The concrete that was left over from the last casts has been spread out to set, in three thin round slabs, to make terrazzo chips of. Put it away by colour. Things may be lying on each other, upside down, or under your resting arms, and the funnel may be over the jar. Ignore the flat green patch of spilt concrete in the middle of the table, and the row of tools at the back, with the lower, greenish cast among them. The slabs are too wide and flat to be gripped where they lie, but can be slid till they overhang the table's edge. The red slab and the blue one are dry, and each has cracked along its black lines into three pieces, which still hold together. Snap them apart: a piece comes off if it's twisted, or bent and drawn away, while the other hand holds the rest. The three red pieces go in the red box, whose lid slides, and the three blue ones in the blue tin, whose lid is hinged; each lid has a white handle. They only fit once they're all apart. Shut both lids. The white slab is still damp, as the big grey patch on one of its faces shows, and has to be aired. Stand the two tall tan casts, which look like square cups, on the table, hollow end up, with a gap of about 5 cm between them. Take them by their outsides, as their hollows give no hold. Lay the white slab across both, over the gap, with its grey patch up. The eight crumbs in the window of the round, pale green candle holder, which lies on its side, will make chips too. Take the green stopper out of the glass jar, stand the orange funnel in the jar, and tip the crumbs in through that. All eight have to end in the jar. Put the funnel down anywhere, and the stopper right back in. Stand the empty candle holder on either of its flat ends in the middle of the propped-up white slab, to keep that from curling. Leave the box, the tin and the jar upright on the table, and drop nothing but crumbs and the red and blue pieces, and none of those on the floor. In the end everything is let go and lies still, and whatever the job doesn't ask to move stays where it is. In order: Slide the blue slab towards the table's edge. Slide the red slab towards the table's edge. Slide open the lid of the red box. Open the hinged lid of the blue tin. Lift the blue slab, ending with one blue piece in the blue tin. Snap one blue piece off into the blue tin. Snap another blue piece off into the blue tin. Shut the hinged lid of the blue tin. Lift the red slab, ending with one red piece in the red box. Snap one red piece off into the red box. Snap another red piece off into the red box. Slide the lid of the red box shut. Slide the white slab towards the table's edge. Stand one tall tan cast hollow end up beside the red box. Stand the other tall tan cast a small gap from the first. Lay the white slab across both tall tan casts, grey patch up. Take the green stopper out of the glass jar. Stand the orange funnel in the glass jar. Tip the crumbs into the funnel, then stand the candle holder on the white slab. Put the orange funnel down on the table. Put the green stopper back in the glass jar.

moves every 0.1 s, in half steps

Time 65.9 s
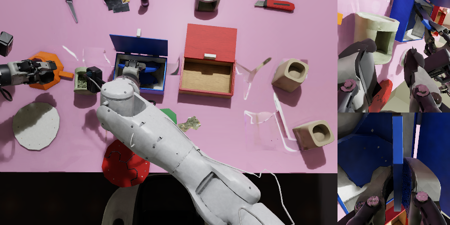C580 R472714322507576564510435576007e527657231 L415703317575558532553418523025e383640225

R502500504
L502498504
L502496504
L502498502
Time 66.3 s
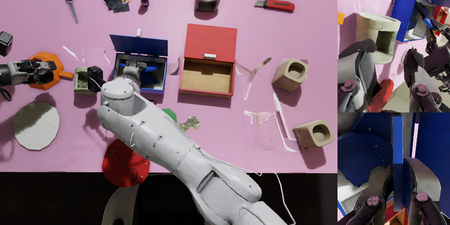C580 R472714322508576565509435575007e527656232 L415703317575558532554419522025e383639226

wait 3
Re515488522
Re529474544
R509494507503500494493e532464552
R511492511505498495493
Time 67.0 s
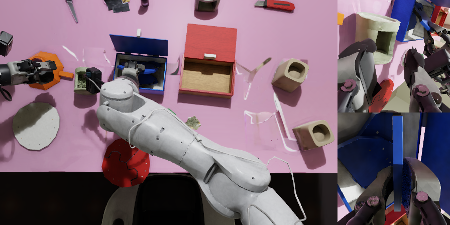C580 R472715321507577564510436576007e531653238 L415703317575558532554419522025e383639226

R507492511504498497493
R504498502
hold
hold
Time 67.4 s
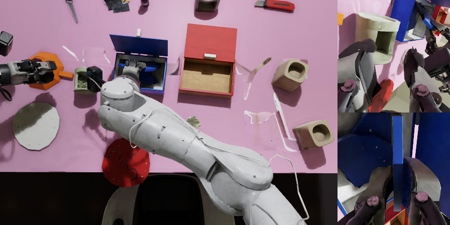C580 R472714322507576565509435575007e532652239 L415703317575558532554419522025e383639225

hold
hold
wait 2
R500500500500500500519 L506502487513504508500
R500500500500500500519 L511504473526510515500
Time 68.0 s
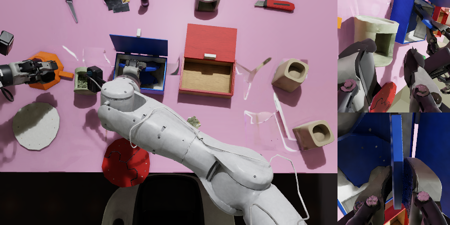C580 R472714322507576565509435575016e532652239 L416703317573558535557419515025e381639223

R500500500500500500516 L511510457530516518500
L512510455530516516500
R498476484 L511510457528514516500
R496452465 L511510457528514518500
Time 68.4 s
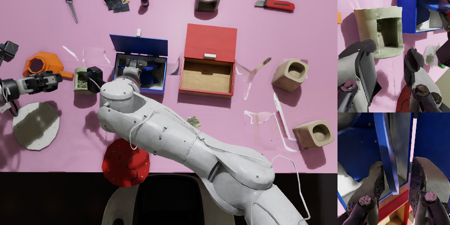C580 R473711320508576565509435575026e534653239 L419704309570558541566426491025e375637212

R491462473 L508506471517510510500
R491462475502502504500 L508506471515508510500
R498450469501506506500 L506506468524510515500
R492462479501502508500e515500508 L505506472517510510500
